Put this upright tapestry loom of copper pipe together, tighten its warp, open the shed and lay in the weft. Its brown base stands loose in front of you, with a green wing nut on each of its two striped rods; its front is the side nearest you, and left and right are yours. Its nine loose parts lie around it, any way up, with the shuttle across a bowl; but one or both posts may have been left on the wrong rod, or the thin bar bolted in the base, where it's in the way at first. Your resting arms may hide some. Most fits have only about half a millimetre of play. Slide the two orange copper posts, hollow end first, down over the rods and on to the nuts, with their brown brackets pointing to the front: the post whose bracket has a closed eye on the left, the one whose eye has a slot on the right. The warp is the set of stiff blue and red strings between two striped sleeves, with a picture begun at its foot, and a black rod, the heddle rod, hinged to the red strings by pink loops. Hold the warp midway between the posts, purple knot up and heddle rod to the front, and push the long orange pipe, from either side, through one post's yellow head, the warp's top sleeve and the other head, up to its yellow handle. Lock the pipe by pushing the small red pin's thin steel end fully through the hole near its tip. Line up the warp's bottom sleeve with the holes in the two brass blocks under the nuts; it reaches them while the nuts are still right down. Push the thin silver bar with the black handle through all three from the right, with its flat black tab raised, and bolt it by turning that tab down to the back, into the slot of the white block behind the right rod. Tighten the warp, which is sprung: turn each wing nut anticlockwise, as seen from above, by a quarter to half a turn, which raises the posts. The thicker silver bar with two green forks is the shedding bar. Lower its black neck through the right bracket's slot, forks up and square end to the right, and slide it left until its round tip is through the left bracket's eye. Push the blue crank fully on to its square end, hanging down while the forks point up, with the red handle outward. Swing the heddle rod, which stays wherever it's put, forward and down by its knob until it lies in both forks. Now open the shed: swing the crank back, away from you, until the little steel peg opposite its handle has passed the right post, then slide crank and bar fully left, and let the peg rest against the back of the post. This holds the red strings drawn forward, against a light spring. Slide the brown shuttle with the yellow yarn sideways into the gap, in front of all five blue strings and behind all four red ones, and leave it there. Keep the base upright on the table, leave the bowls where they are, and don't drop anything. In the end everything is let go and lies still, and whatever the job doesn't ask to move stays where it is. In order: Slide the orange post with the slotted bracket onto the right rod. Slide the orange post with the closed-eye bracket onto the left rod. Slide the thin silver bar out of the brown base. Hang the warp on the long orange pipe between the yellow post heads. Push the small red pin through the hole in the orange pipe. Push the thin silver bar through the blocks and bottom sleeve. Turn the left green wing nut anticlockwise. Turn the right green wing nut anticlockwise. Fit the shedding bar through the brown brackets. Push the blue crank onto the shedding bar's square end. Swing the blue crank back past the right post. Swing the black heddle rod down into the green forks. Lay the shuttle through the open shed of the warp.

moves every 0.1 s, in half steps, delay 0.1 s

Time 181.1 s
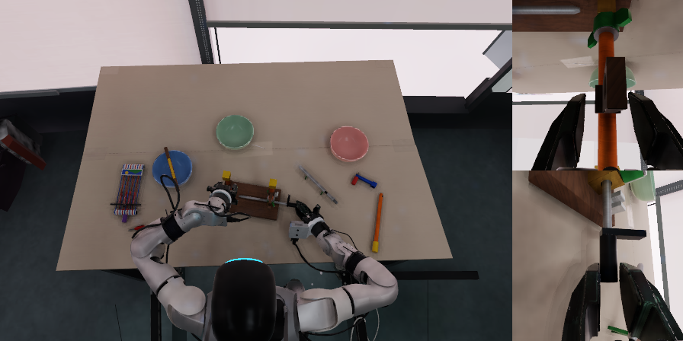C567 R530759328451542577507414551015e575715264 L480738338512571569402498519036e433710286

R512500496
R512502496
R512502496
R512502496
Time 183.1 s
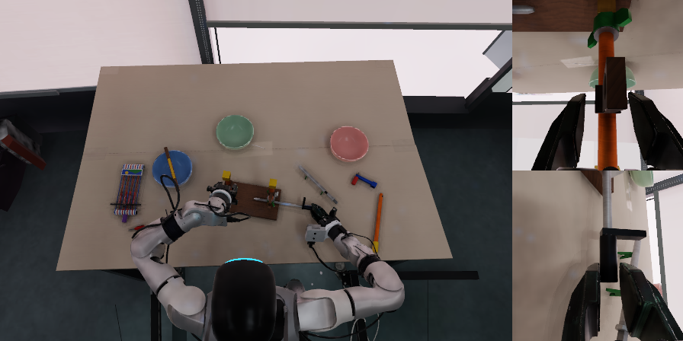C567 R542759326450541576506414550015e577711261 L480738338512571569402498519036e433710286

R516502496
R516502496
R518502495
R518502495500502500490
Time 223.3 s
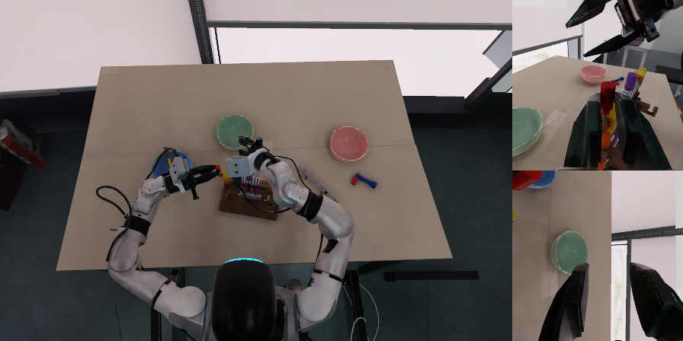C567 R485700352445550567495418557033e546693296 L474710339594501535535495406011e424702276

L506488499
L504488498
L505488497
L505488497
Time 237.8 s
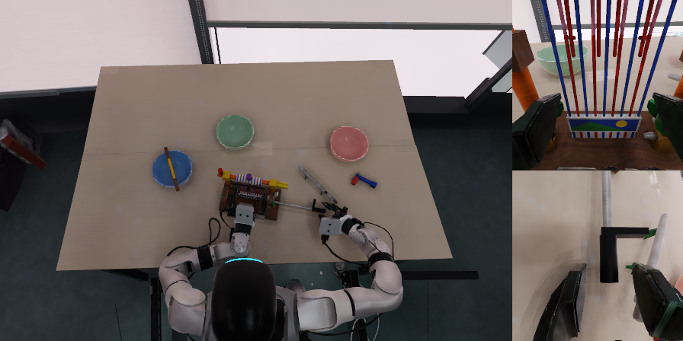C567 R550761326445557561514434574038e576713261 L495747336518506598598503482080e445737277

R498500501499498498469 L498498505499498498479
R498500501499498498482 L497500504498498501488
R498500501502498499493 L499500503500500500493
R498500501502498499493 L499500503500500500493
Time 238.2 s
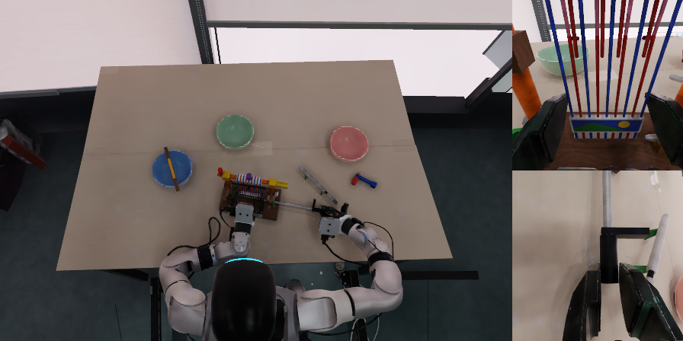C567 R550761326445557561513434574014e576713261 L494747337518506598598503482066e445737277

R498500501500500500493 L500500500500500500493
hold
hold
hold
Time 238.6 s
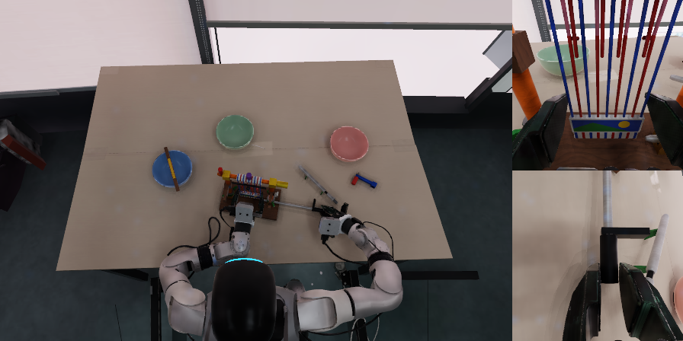C567 R550761326445557561513434574014e576713261 L494747337518506598598503482066e445737277

L500500500500500500504
R500494500500500496490 L501500497496500502490
R500488500498500492490 L499500494494500501490
R500490500498500492490 L499500494494500501504
R496494500 L495500496495500503500
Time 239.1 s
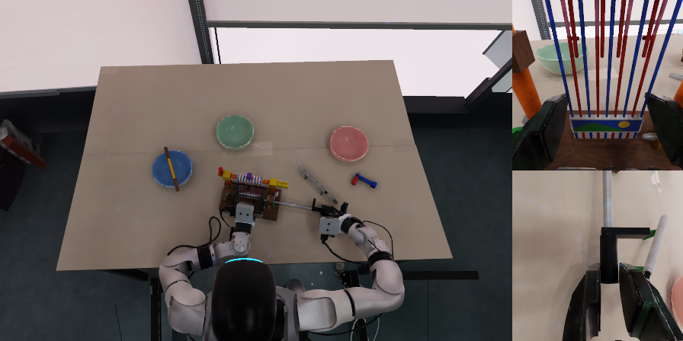C567 R550760326447559561511434574014e577711261 L494747336518509598598503482066e445737277

R489498501 L495500496493500504490
R491498500 L495500496495500503490
R492498502 L498498496496500502504
R492498502
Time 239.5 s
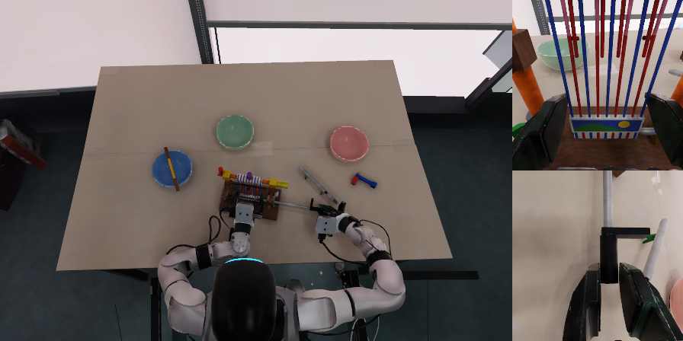C567 R548760326448560560510434574014e577710261 L494747335518512598598503482066e444736278

R488500504 L498500501500498500490
R488500502
R486500503 L496500502500498500504
R486500503
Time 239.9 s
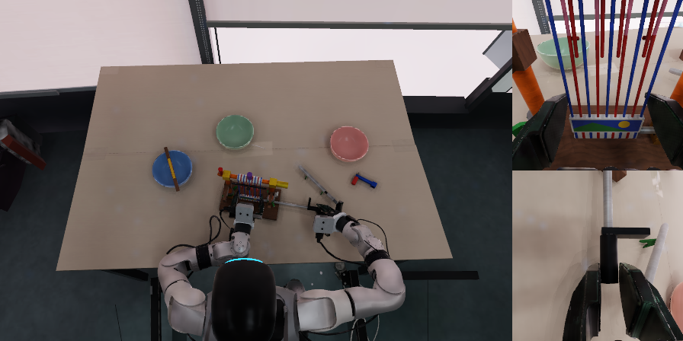C567 R546760327448560560510434575014e577710261 L494747335517513598598503482066e444736278

R488498504 L498500501500500500490
R488498504
R486498503 L498500501500500500504
R486498503
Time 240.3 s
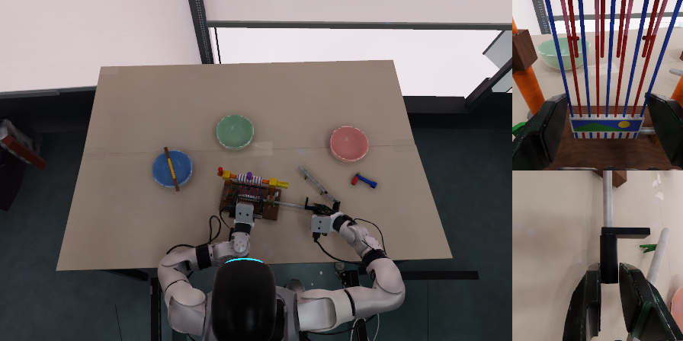C567 R544760327448560560510434575014e577710262 L494747335517513598598503482066e444736278

R490498503 L500500500500500500490
R495498503
L500500500500500500504
hold
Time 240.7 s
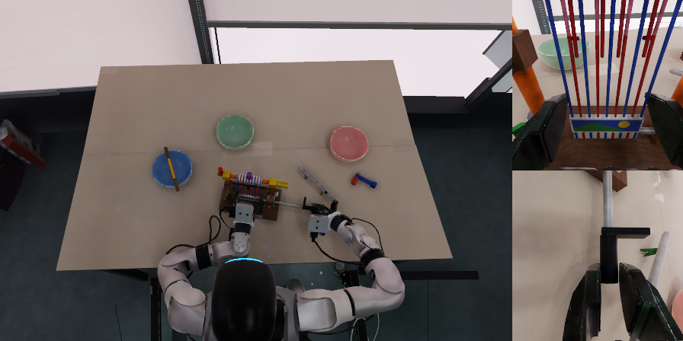C567 R542760327448561560510435575014e577711262 L494747335517513598598503482066e444736278

L500500500500500500490
R492498502 L500500500500500500514
R488498504
R488498504 L500500500500500500496
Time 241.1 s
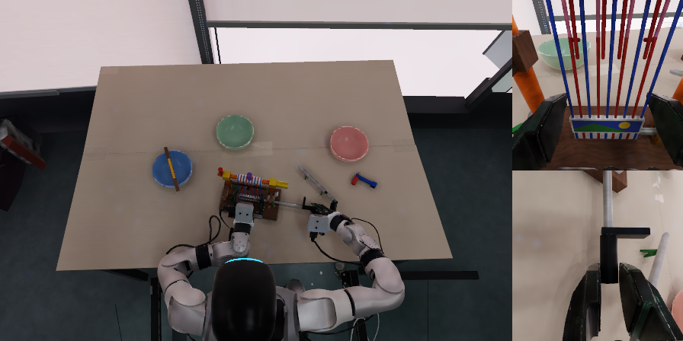C567 R542760327448560560510434575014e577711262 L494747336517513598598503482073e444736278

R486498503 L500500500500500500491
R486498503
R484498504
R484498504
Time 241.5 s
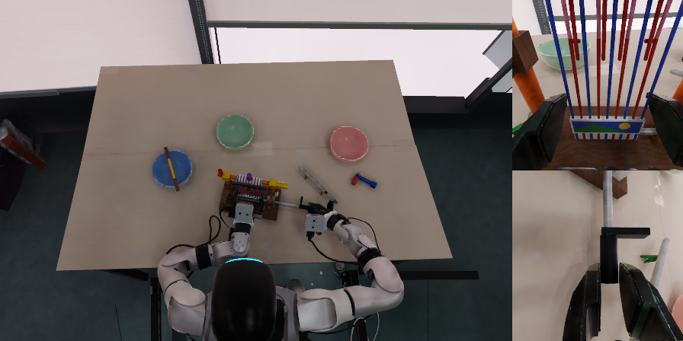C567 R539760328448561560510434575014e576711262 L494747336517513598598503483068e444736278

R484498504
R486498503
R484498504
R484498504
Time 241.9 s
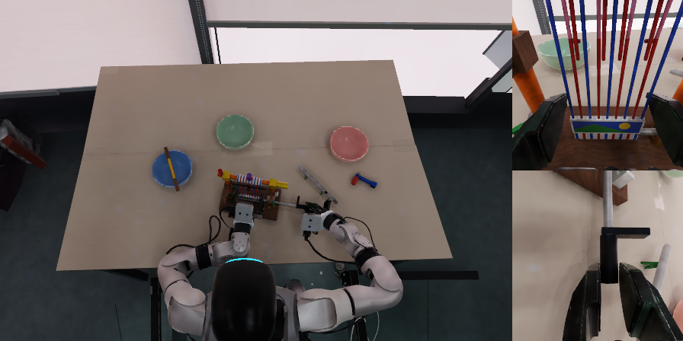C567 R537760328448561560510435575014e576712263 L494747336517513598598503483068e444736278

R484498504
R484498504
R482498505
R484496504
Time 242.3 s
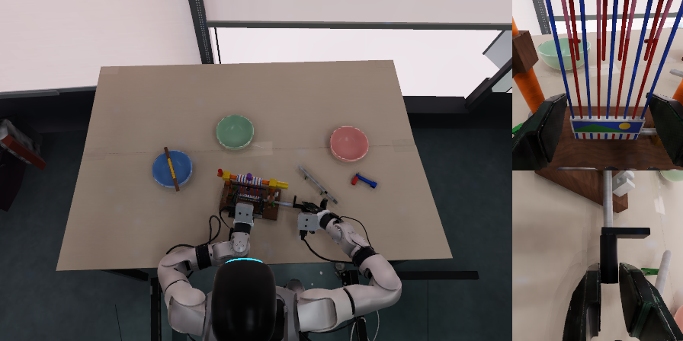C567 R534760329448561560510435575014e576712264 L494747336517513598598503483068e444736278

R484496504
R484496504
R484498504
R484498504
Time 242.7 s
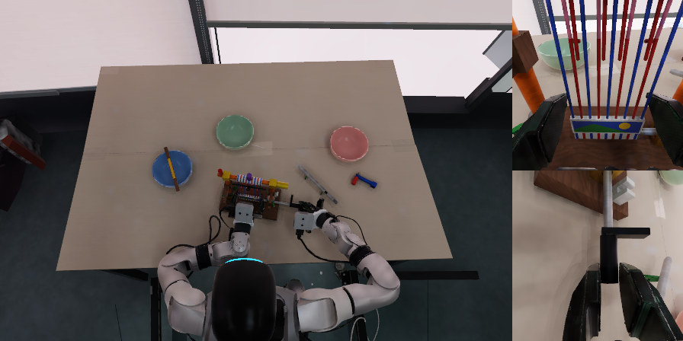C567 R532760329448561560510435575014e575713265 L494747336517513598598503483068e444736278

R482496505
R484496504
R484496504
R482496505
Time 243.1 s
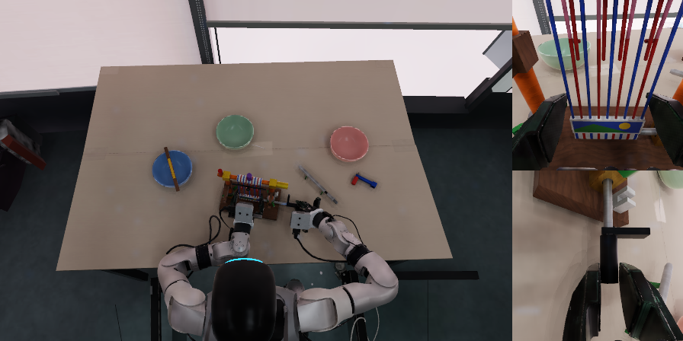C567 R529760330448561560510435575014e575714266 L494747336517513598598503483068e444736278

R482496505
R482496505
R482496505498500501490
R484496504496500502490
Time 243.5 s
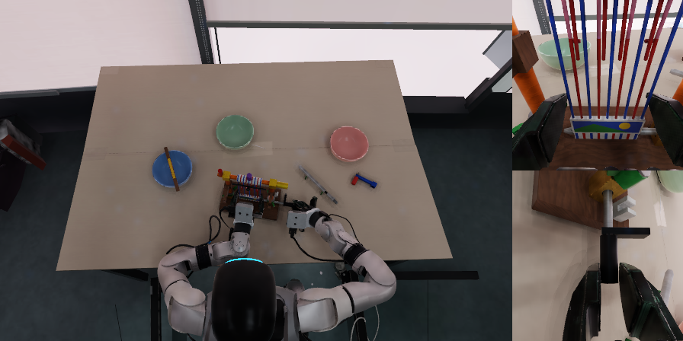C567 R526760330448561560510435575014e574715267 L494747336517513598598503483068e444736278

R484498504495500503490
R481498503
R481498503496500502490
R489496501
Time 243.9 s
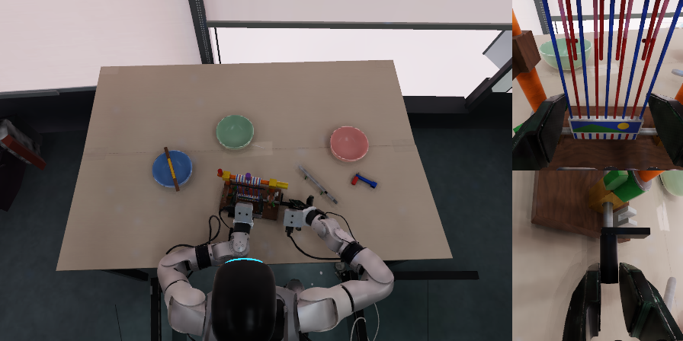C567 R524760331448562558510437577014e573716268 L493747336516513598599503483068e444736278

R494496501
R494496501
R496496500
R496496502
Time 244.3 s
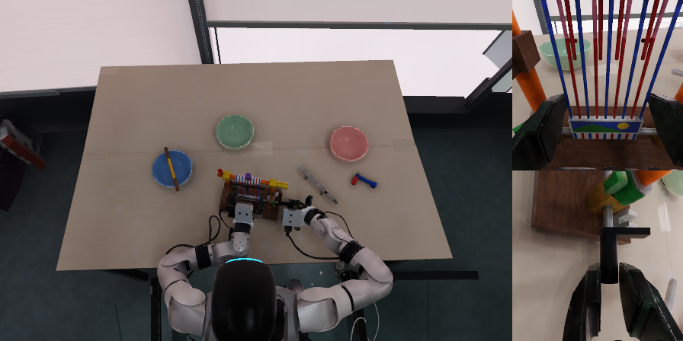C567 R523760331448563558511438577014e573716269 L493747336516513598598503483068e444736278

R496496502
R496496502
R496496502
R496496502
R496498502
R496498502
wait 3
R494496501
R488494499
R482494500
R479494502
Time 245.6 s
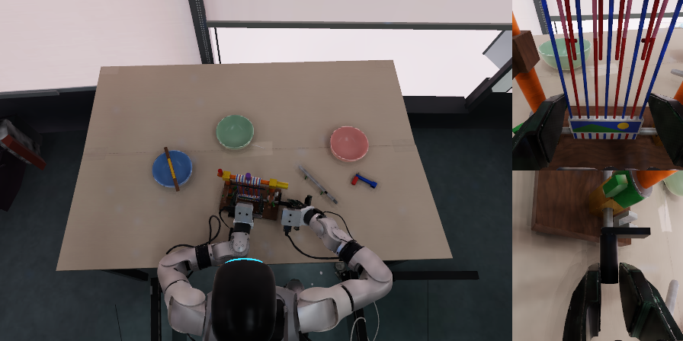C567 R523760331449563558511438578014e573716269 L494747336517513598598503483068e444736278

R479494502
R480494501501498502490
R479494502
R480494501499498503490
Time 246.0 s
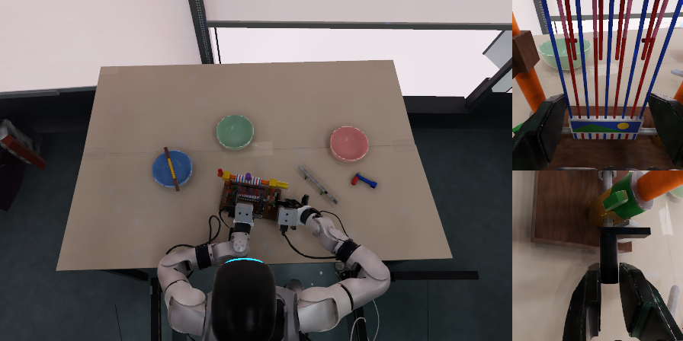C567 R520760331449564558511439578014e572717270 L494747336517513598598503483068e444736278

R487494500487498505490
R490496498474498507490
R492496497466498508490
R492496497464498509490
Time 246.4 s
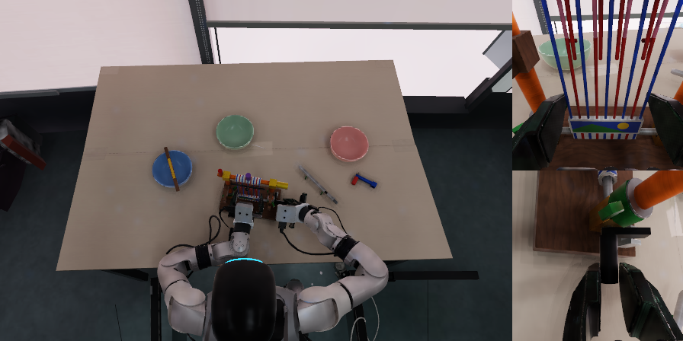C567 R519760332448569551512447584014e571717273 L494747336517513598598503483068e444736278

R494496497464500509490
R495496498464500509490
R495496498464500509490
R495494498463500510490
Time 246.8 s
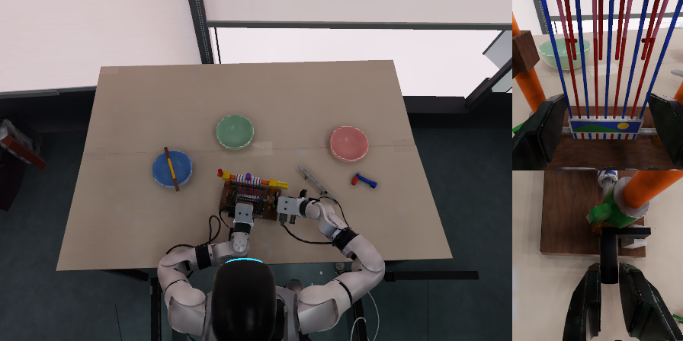C567 R519760332445576535514467593014e569716276 L494747336517513598598503483068e444736278

R495494498477500507490
R496494500489500505490
R496494500
R496494500
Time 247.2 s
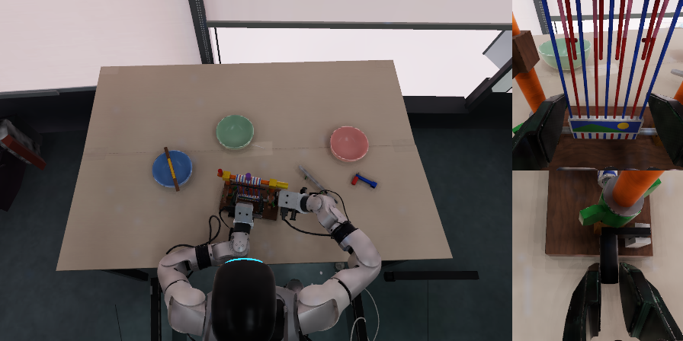C567 R519760332443578525515480597014e567715279 L494747336517513598598503483068e444736278

R496494502
R496494502
R496494502
R496494502
